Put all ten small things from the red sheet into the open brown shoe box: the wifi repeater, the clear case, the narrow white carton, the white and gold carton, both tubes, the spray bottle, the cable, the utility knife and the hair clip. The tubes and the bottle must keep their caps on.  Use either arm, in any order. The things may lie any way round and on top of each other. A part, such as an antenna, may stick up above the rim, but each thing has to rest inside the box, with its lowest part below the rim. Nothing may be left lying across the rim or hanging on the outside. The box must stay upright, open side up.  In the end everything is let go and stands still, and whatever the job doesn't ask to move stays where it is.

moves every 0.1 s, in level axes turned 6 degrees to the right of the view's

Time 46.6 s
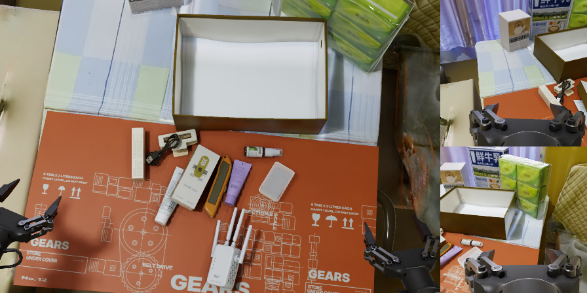C567 R583652300479555581596499526091e598589150 L417655297522559577596500472090e414611153

R494503504493500501487
R488506508487501503487
R477503519483500503490
R472506523478500503500e592480588
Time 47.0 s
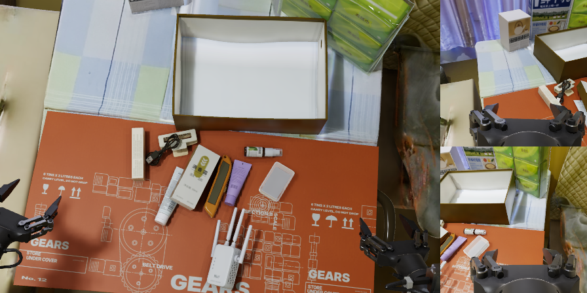C567 R579656303479570568597510520079e610592163 L417655297522559577596500472090e414611153

R463506527477499502500e607449626
R459519522470500500500e594437656
R451529521467503497500e569427691
R445533523465506495500e533412718
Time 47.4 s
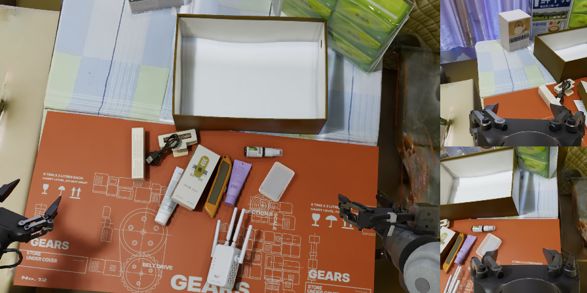C567 R567660311477585548597520510079e635576203 L417655297522559577596500472090e414611153

R437543520466511491500e489409734
R435551519467516487500e445422731
R434557515474522484500e416452711
R429562511481527482500e396489685
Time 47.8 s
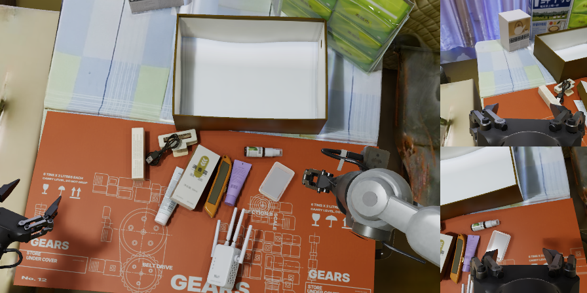C567 R553672320490596528598514486079e630560257 L417655297522559577596500472090e414611153

R430558502489525484500e400520643
R433552493495521488500e412541601
R449537487499511494500e444543552
R472522491501506498500
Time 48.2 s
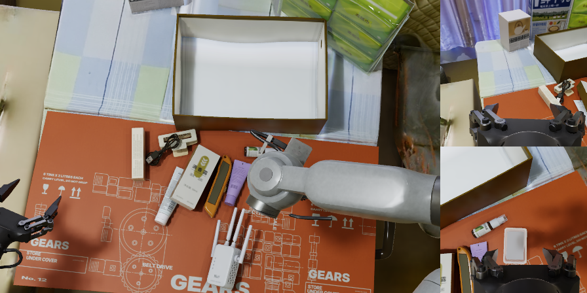C567 R534688320510597524592500460079e604568292 L417655297522559577596500472090e414611153

R488510496501504500500
R495503498
hold
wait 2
R501514503
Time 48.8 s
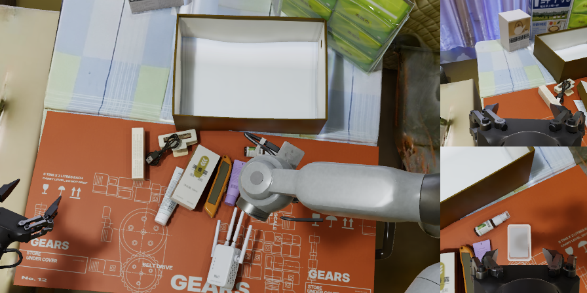C567 R532690320510596524591501458079e602572293 L417655297522559577596500472090e414611153

R503528506
R506539506499501499500e499534496
R506541506e499539494
R504534502
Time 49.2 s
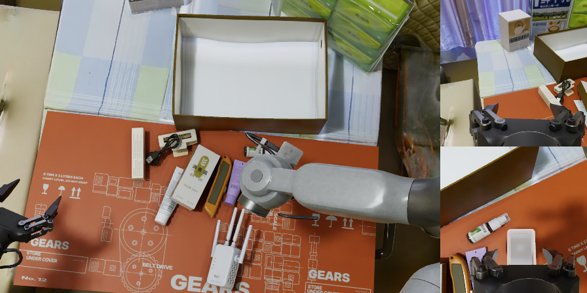C567 R533701323511596524590500457079e601581293 L417655297522559577596500472090e414611153

R504524502
R500511502500500500460
R500505500500500500460e501508497
R500501499500499500460e502506497
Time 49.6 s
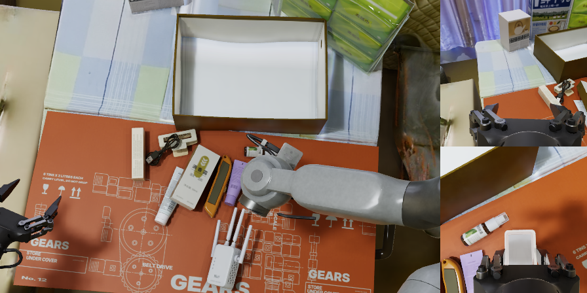C567 R534707324511596524590500457052e600586292 L417655297522559577596500472090e414611153

R501501498499500500460
R501501499499500500460
R501501499500500500460
R499489496
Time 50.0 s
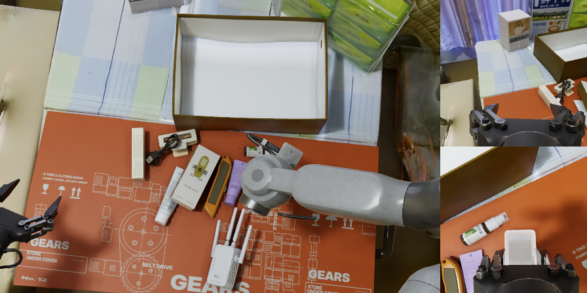C567 R534707323511597523590500457052e601586292 L417655297522559577596500472090e414611153

R498476493
R496473495
R497477498e508497495
R499488499e506502495
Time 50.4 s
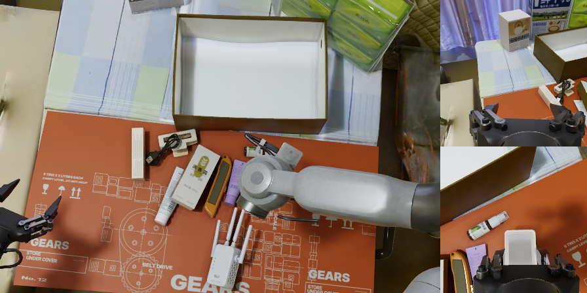C567 R533698322512596524590500457052e603583291 L417655297522559577596500472090e414611153

R499496499
hold
hold
hold
R499487502500498500490
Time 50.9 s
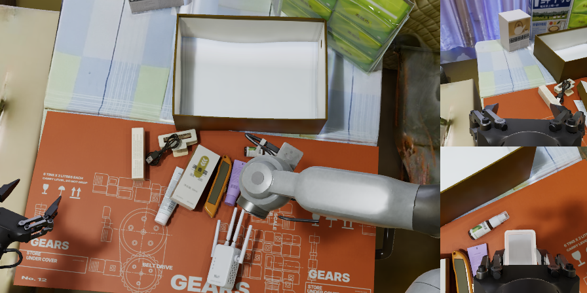C567 R533697321511597523591500458052e604583290 L417655297522559577596500472090e414611153

R498474505500496500490
R492456518500493500490
R488447528501491500490
R482446542502491501490
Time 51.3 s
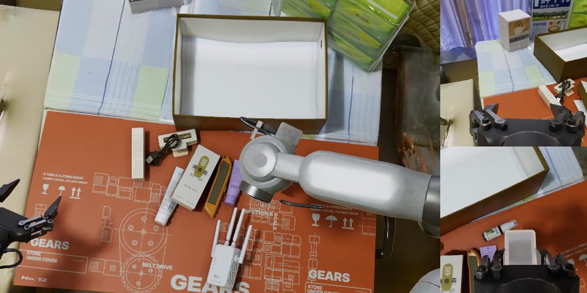C567 R531684325510597523594498466052e605576291 L417655297522559577596500472090e414611153

R480451546502491501490
R479462555502491501490e484488512
R478470560502491501490e479494514
R478485562501491500490
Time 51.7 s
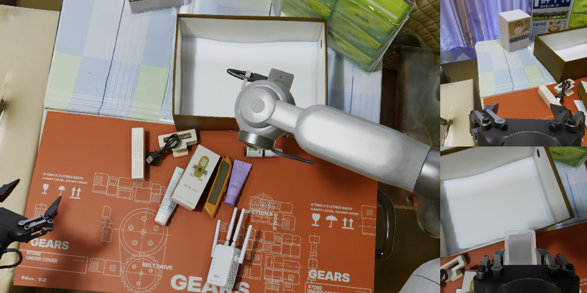C567 R522669348505597525598499482052e598571296 L417655297522559577596500472090e414611153

R477494563501491500490
R477511558501491500490
R476523554501491500490e462521516
R479544530499491500490e468531510
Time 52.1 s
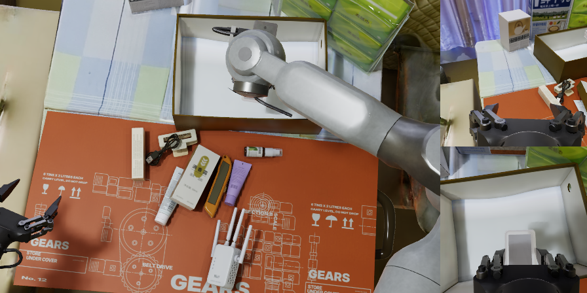C567 R514674370502596527600500496052e585575302 L417655297522559577596500472090e414611153

R479557511499492501490
R485557495499492500490
R489552490499492499490
R493542491499495499490
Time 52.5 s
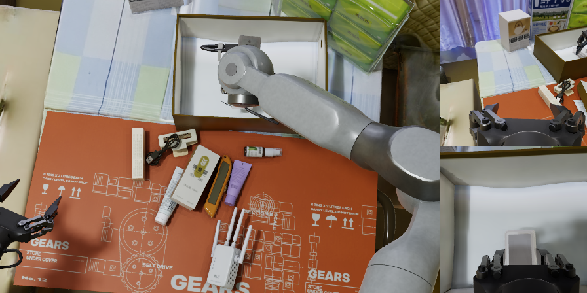C567 R509694370498596526600500506052e578585303 L417655297522559577596500472090e414611153

R495536492
R497526496
R498520497e492504501
R499512500500499500514e494499502
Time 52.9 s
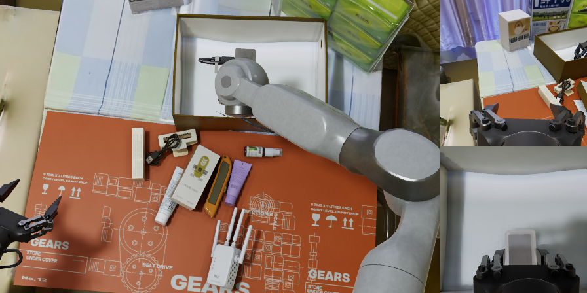C567 R508704369498597526600500507052e575589303 L417655297522559577596500472090e414611153

R499505500500499500514
R499500502500500500513
R500499502500500500505
hold
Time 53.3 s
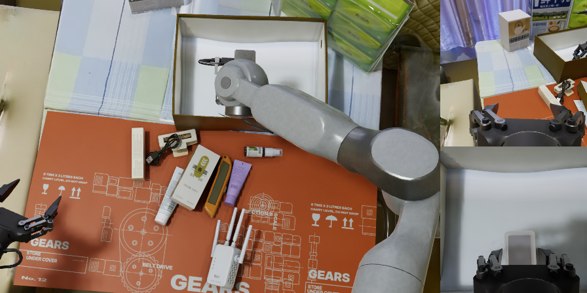C567 R508705369498597525600500508064e575588303 L417655297522559577596500472090e414611153

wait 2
R500484499
R502470496
R504458498502491500500
R507455500502482500500
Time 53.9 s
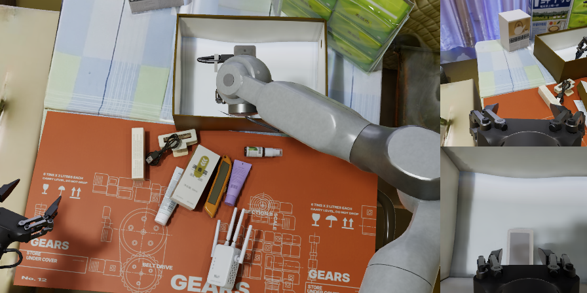C567 R508693367496597525599500517064e580581303 L417655297522559577596500472090e414611153

R511456499502476499500
R513458498503474499500e523451496
R514462491503473499474e521445494
R518463488503473497474
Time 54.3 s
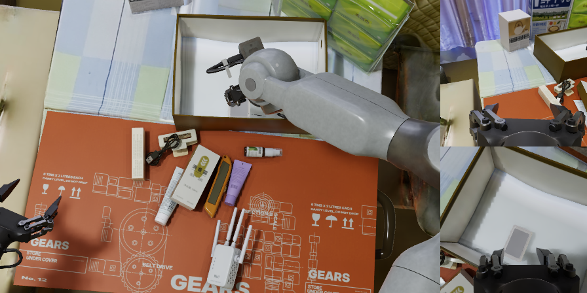C567 R511678363486596524585499553051e589564301 L417655297522559577596500472090e414611153

R519472479502473497481
R520479473503473497495e515451485
R520491467502473497500
R518499465502473498500
